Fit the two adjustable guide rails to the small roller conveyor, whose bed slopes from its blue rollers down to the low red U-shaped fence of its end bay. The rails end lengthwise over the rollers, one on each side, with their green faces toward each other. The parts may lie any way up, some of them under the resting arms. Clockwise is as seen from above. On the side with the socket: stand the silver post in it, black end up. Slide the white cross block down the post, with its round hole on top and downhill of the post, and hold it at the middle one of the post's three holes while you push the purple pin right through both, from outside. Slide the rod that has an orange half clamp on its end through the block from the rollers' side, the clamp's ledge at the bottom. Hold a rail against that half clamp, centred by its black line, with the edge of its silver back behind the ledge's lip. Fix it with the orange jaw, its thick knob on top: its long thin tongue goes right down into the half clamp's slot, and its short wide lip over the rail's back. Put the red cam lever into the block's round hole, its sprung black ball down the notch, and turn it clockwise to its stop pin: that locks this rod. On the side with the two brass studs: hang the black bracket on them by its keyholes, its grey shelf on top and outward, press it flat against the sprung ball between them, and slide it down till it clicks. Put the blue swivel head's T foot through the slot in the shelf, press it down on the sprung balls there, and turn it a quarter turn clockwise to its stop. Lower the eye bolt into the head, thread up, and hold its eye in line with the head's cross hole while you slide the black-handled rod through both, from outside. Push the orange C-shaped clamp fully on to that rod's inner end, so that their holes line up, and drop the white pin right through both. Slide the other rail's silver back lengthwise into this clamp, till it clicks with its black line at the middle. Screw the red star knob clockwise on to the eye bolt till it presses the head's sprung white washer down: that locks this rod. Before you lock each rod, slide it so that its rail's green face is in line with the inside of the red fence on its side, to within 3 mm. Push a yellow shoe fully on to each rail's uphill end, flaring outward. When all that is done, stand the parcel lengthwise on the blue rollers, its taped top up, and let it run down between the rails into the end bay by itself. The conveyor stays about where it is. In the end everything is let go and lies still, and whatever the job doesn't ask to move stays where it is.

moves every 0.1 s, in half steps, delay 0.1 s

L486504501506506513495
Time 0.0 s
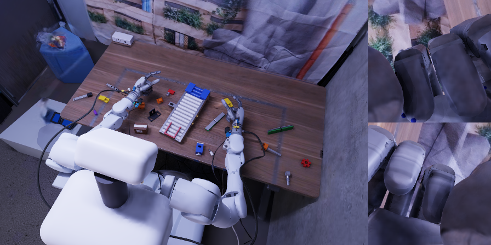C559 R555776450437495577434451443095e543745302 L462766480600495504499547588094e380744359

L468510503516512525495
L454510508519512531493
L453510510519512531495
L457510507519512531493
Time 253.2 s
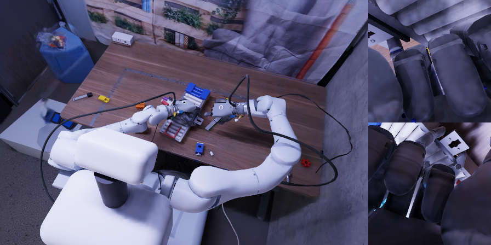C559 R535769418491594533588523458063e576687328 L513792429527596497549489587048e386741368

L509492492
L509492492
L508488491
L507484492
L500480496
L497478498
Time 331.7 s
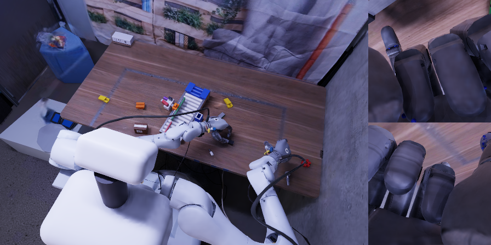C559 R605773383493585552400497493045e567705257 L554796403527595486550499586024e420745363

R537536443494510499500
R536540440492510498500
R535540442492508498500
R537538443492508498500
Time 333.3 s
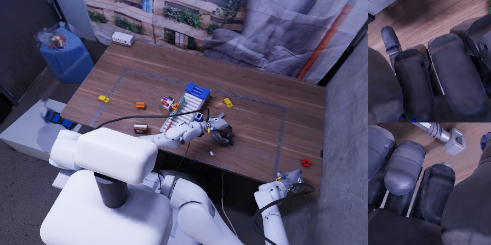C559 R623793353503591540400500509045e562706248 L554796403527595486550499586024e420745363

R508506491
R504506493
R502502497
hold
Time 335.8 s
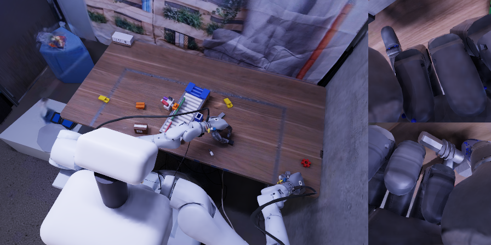C559 R627802353502592540400500506013e563708252 L554796403527595486550499586024e420745363

R498484499
R498476499
R498472499
R500468500
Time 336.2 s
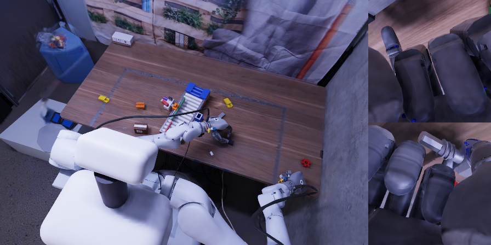C559 R627798353502592540400500506013e563706251 L554796403527595486550499586024e420745363

R500468500
R500480500
R498494499
R498502496
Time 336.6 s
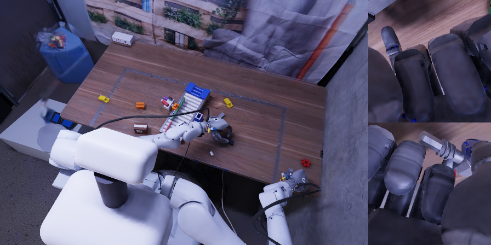C559 R628793354503591540400500506013e563704249 L554796403527595486550499586024e420745363

R497502498
hold
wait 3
R485492514503500506490
R470486529504500514490
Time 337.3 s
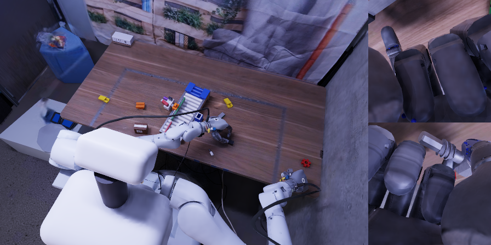C559 R626793354502592540400499506013e563704249 L554796403527595486550499586024e420745363

R457476542506500517490
R452470551506500517490
R465474542505500515490
R464474544505498515490
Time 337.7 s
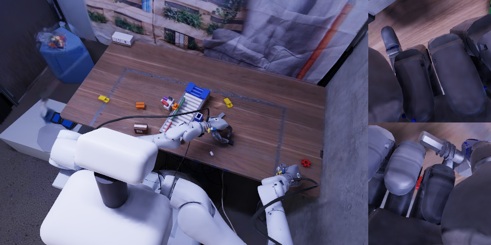C559 R619791359492590542401488507013e564705250 L554796403527595486550499586024e420745363

R457474547506498517490
R451470553506498517490
R453470554506498517490
R450470555507496520490
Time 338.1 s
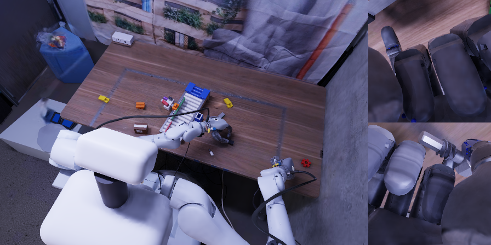C559 R609786369479586546404473506013e565706254 L554796403527595486550499586024e420745363

R450472552507496520490
R452472551505496519490
R451472553505494519490
R452472551506494517490
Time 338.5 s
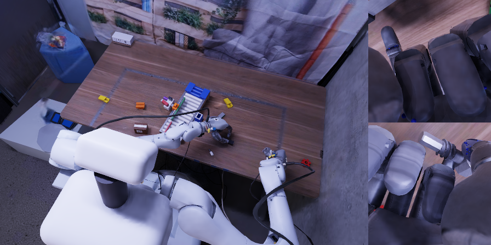C559 R598781378465580548409459502013e567707259 L554796403527595486550499586024e420745363

R453474549508494518490
R451476550507494520490
R453474549505494519490
R453474549506494517490
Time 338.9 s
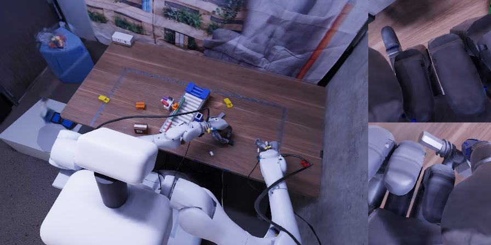C559 R587777388452572550416446496013e570708264 L554796403527595486550499586024e420745363

R453474549506492517490e507514532
R452478548506492517490
R453476549506492517490
R451476550505490519490
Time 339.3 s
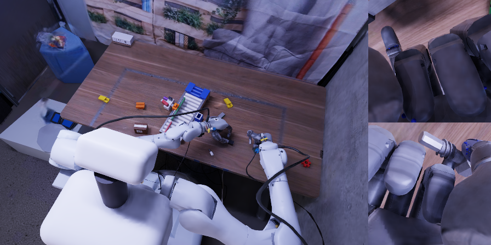C559 R577772397440563549424436490013e571709270 L554796403527595486550499586024e420745363

R453474549506490517490
R454474552507490516490
R451476550506488517490
R452476548506488517490
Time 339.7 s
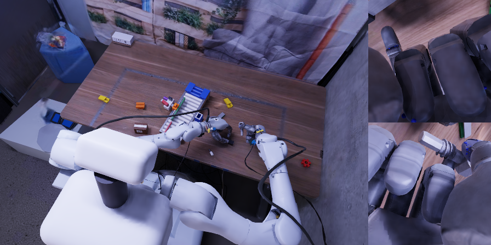C559 R568768405431555547432428483013e573710276 L554796403527595486550499586024e420745363

R453476549507488516490e503516543
R450476552507488516490e501518547
R451476550505488515490
R451476550505486515490
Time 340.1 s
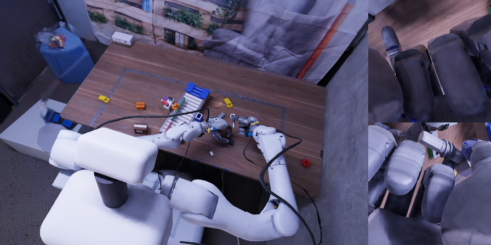C559 R558764414421544543443422474013e574712285 L554796403527595486550499586024e420745363

R452476551505486515490
R454478548506488513490
R454476548505488512490
R451476550505486512490
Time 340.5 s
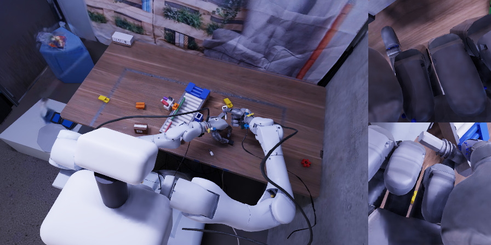C559 R548759423413534536454417467013e574714294 L554796403527595486550499586024e420745363

R451476550505486512490
R451476550506484513490
R451476550505484512490
R454478548503486511490
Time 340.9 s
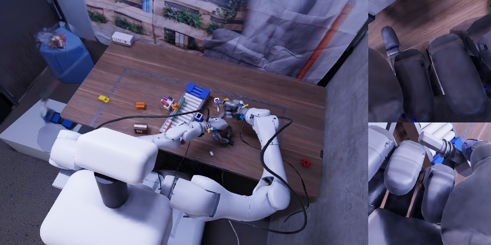C559 R538755432407524528466415460013e572716305 L554796403527595486550499586024e420745363

R470484532503492506490
R476488526504494505490
R477492524501492505490
R475490523501492505490
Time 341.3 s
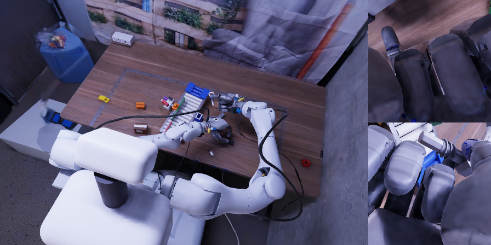C559 R531752439404519521474414456013e570716314 L554796403527595486550499586024e420745363

R484490521502494504490
R486492517
R489496515501496503490
R489496512
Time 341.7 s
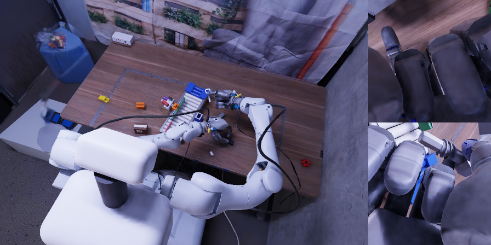C559 R526750443402515517479414454013e569716319 L554796403527595486550499586024e420745363

R491498511502498501490
R491496511502496501490
R492498509
R496498507
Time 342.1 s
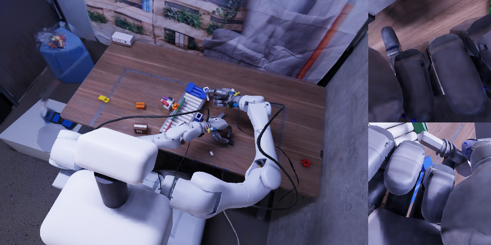C559 R524749445402513514481414453013e568716322 L554796403527595486550499586024e420745363

hold
hold
hold
hold
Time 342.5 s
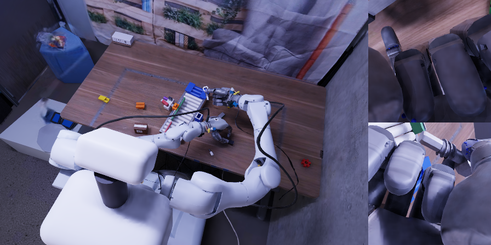C559 R524749445402513514482414453013e568716323 L554796403527595486550499586024e419745364

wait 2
L487486511513504498500
L474474522527506497500
L465468529534508497500
L463468525534510497500
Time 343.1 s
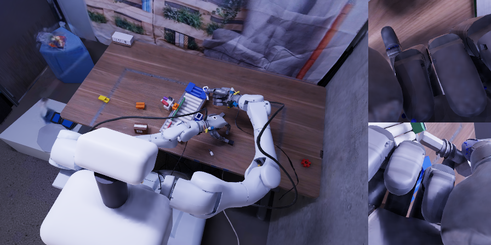C559 R524749446402513514481414453013e568715323 L552793405528596494552490585024e416745364

L460468526534510497500
L459466527534510497500
L461466528534510497500
L461466528535510495500
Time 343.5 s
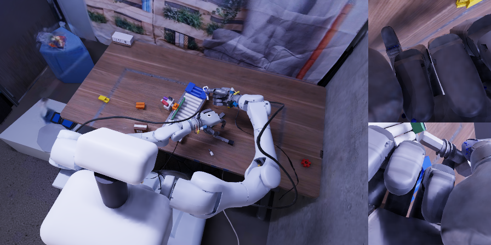C559 R524749446402513514481414453013e568715323 L544787410531594516556469576024e406745367

L461466528535508495500
L461468528536508497500
L461466528536510497500
L461466528534510497500
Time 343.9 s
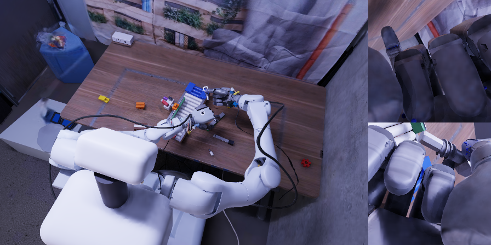C559 R524749446402513514481414453013e568715323 L536778417536585539560447560024e395742370

L460466530534508497500
L461468528534508497500
L464470528533510498500
L464472528532508497500
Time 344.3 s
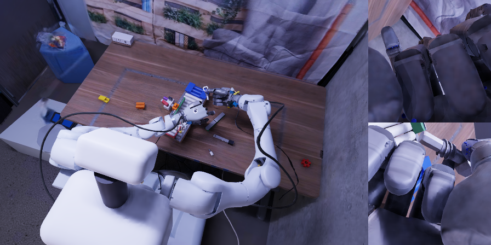C559 R524749446402513514481414453013e568715323 L529771422541572556561432541024e387739372

L464468530532508497500
L463468529532508497500
L463466532534508497500
L460466535536508497500
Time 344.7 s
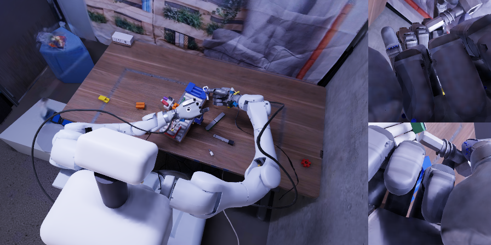C559 R524749446402513514481414453013e568715323 L523765426546559566561425524024e381735374

L459466536536508497500
L459464539535506495500
L460464537535506495500
L461466535534508497500
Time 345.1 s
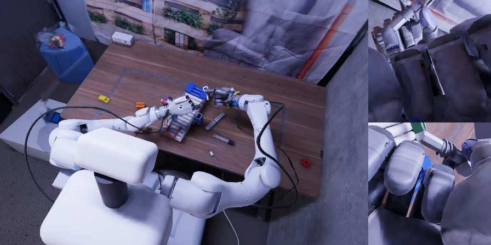C559 R524749446402513514481414453013e568715323 L515757433553536577559419497024e376731376

L460464537536508497500
L459462539536506497500
L473476526522504498500
L489492515507500499500
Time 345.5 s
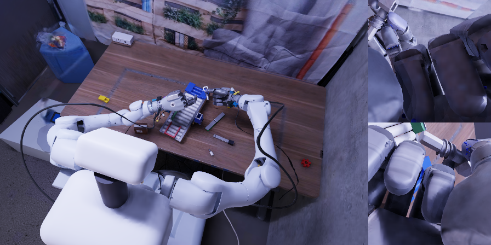C559 R524749446402513514481414453013e568715323 L508751438558517580557421475024e374728378

L500498504
hold
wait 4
L517500494
L534500489
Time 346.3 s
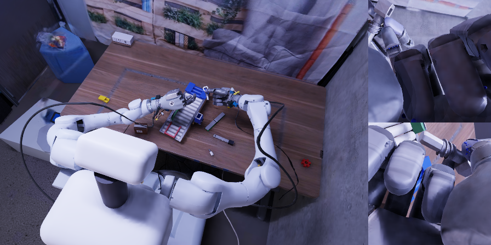C559 R524749446402513514481414453013e568715323 L507750440558515580556422474024e374728378

L543500485499502502500
L542500487
L542500487502502501500
L541502484
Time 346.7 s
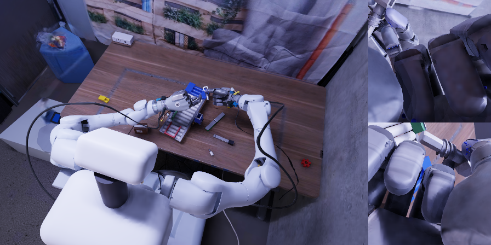C559 R524749446402513514481414453013e568715323 L514750438558516580557422474024e378730379

L539502492499502502500
L534502501
L526500503
L518504505
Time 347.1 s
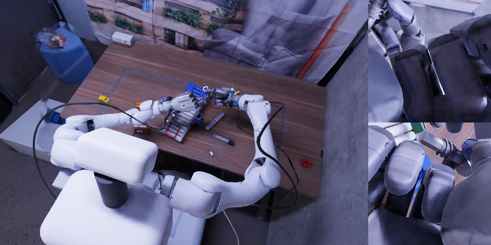C559 R524749446402513514481414453013e568715323 L521751437558516580558423473024e384731381

L514504508
L510504510
L507502504
L507502504
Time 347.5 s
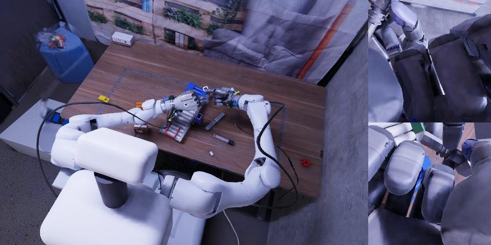C559 R524749446402513514481414453013e568715323 L524751439558516580558423473024e387732382

L509502508
L509502508
L507502504
L504500500
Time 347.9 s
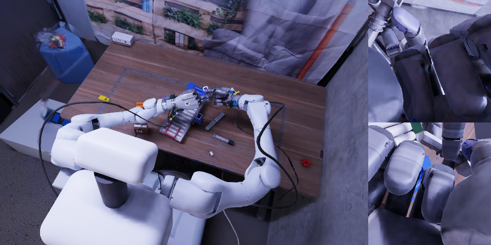C559 R524749446402513514481414453013e568715323 L525752440558516580558423473024e388732382

hold
L501500498500502500474
L501502498500502500474
L500502500500500500489
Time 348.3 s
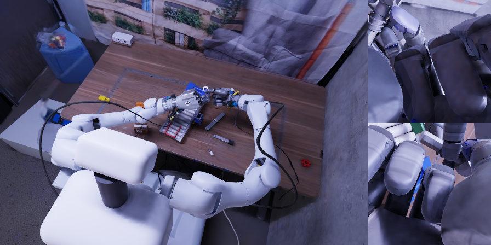C559 R524749446402513514482414453013e568716323 L525751441559515579557423472014e389732382

L500502500499500502489
L500502500499500502489
hold
hold
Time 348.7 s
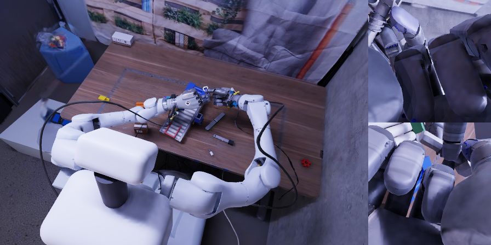C559 R524749446402513514481414453013e568716323 L526752441559516579558423473014e389731382

hold
hold
R500498500499500502519
R500498500499500502519
R500500500500500500513
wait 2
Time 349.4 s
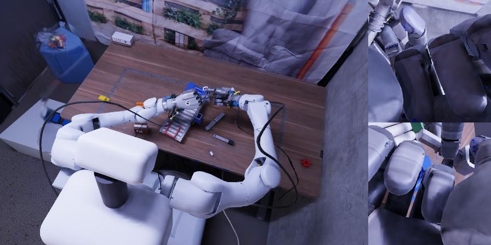C559 R524749446402513514482414453026e568715323 L526752441559516579558423473014e389731383

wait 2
R503500499
R508500498
R520498498
R527498497
R522498498
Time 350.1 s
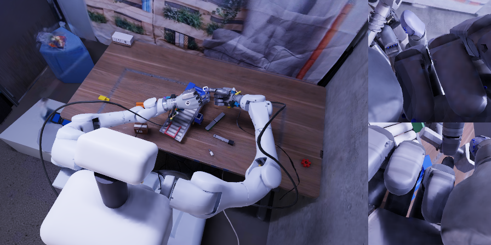C559 R526748445402513514482414453026e568715323 L526752441559516579558423473014e389731383

R515500497
R513500498
R517500498
R517500498
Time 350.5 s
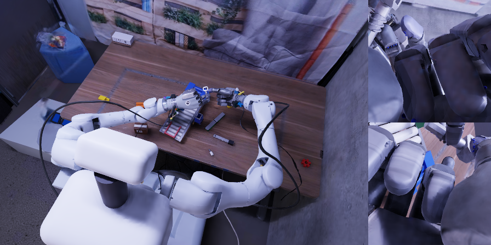C559 R529748445402513514482414453026e569714322 L526752441559516579558423473014e389731383

R517500498
R513500498
R507500499
hold
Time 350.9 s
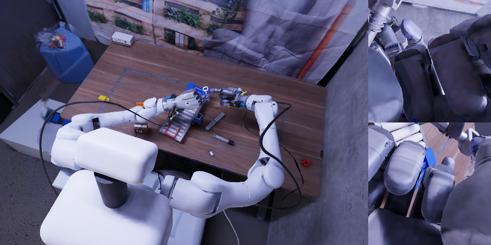C559 R532747444402513514482414453026e570713322 L526752441559516579558423473014e389731383

hold
hold
R506488485503502490505
R511472472507506479505
R514460460511508469506
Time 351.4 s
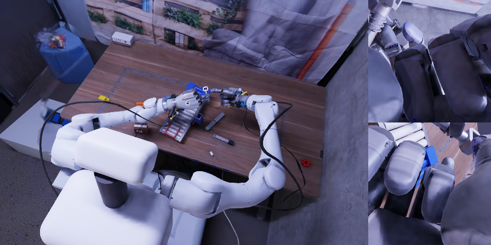C559 R533746443403518516477416452028e571712319 L526752441559516579558423473014e389731383

R513460452510506467505
R513464450510504467507
R514466451511504465505
R513472450511502465506
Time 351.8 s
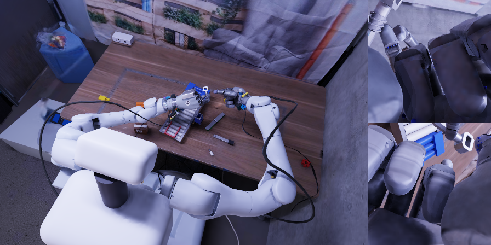C559 R537739435411539523455427448036e576708307 L526752441559516579558423473014e389731383

R513478450511500465500
R514486451511496465506
R514492451510494467500
R516502452510494467506
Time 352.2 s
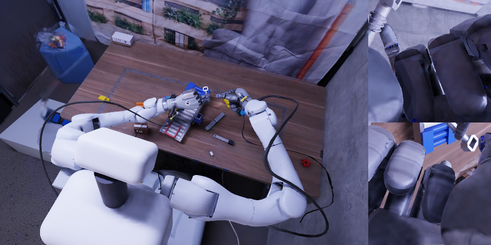C559 R540734426422557526440445442042e578702296 L525752441559516579558423473014e389731383

R514512451511492465500e496486438
R512522454508490470500e491506444
R506524457506488478500
R509534459506488478500
